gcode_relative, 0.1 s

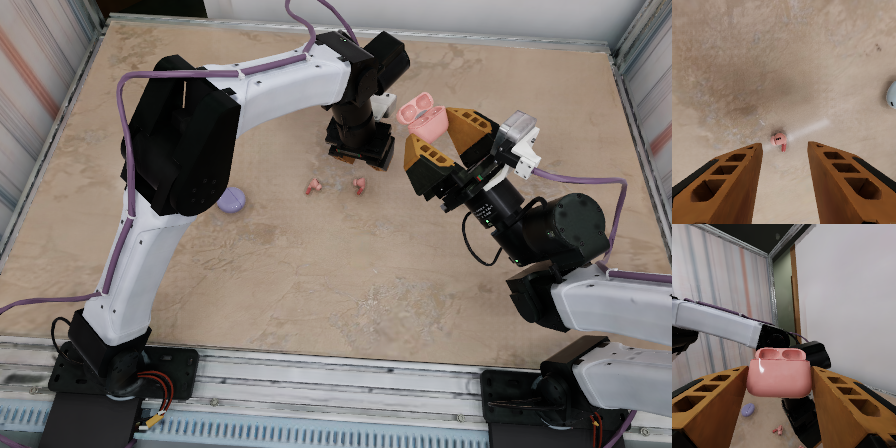R 256 -92 276, 64 69 33, 75 -64 -12, 60. L 367 -22 57, 10 -19 -98, -33 -93 14, 39. Camera -125 8 716, 48 1 -87, 6 -100 2

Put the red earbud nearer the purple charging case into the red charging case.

T1 G91 G1 X0.0 Y0.0 Z0.0 A0.0 B0.0 C0.0 S56.4
T2 G91 G1 X0.4 Y-1.5 Z-2.1 A0.6 B-0.2 C-0.6 S39.8
